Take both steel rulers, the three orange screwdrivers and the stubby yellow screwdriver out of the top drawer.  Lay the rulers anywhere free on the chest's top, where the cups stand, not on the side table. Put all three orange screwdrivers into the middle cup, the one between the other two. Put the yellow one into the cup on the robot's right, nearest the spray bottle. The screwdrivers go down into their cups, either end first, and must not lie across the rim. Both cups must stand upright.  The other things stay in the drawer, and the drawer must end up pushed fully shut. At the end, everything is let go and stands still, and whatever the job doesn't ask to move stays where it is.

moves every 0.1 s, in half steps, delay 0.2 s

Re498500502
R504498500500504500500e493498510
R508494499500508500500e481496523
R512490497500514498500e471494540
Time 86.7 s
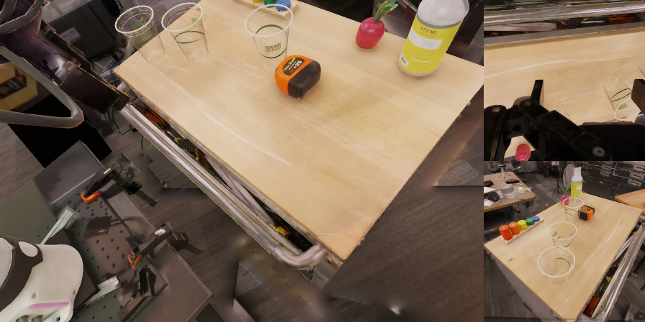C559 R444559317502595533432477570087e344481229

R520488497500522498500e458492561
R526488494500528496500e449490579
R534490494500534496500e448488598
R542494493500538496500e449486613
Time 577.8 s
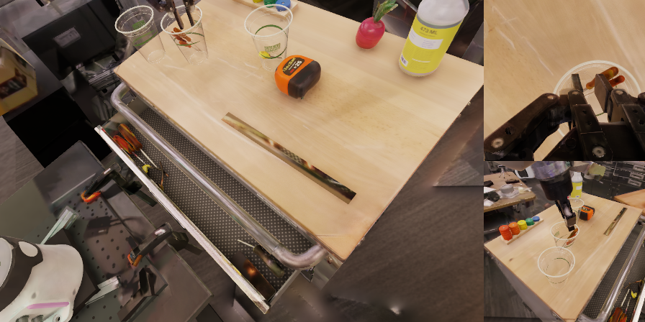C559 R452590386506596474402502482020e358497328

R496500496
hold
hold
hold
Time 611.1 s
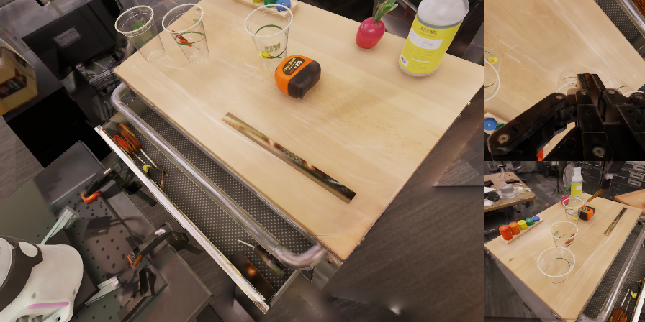C559 R452559363494600507400494500008e353476300

R516528445548458493492
R519530447548460493492
R523540448542462497492
R527548446536464500492
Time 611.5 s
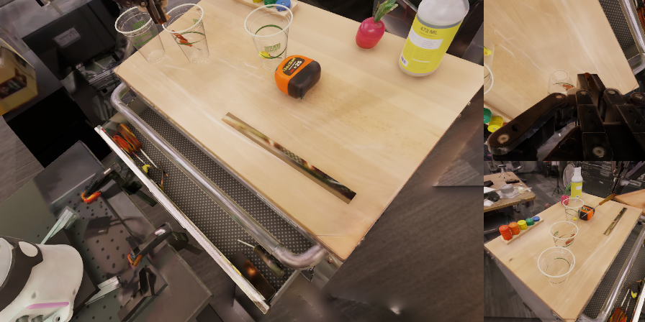C559 R454564353489596525402494480008e354472293

R524536466528472498492
R528542470526474500492
R532548470526474500492
R532542470522476499492
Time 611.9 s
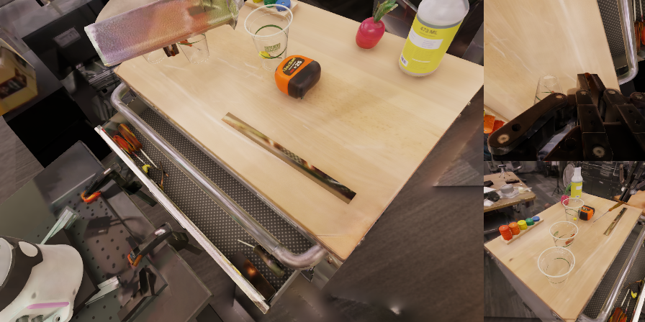C559 R456571344481592535407494464008e363469288

R538550462522474501492
R541558457522472501492
R538548464520476499492
R542550465522474501492
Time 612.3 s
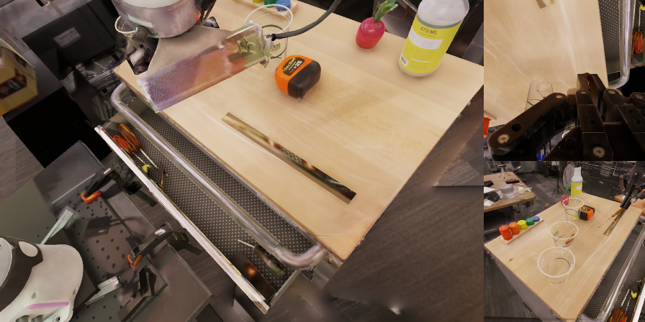C559 R459579339473588540412494453008e375466283

R546554463522472501492
R544542469520476501492
R546550469522476503492
R546556467524474502492
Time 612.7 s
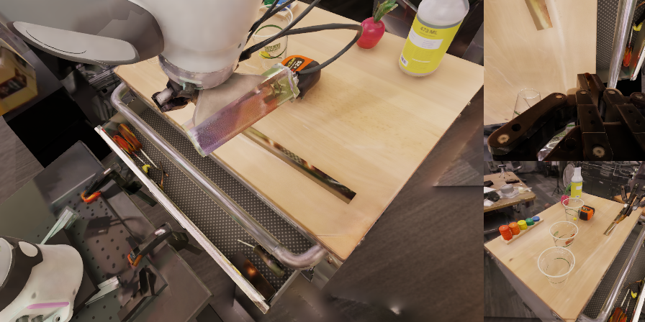C559 R462588333465584542418495443008e390466277

R540548473520478501492
R535550484516484499492
R529548490512490497492
R524534496510492495492
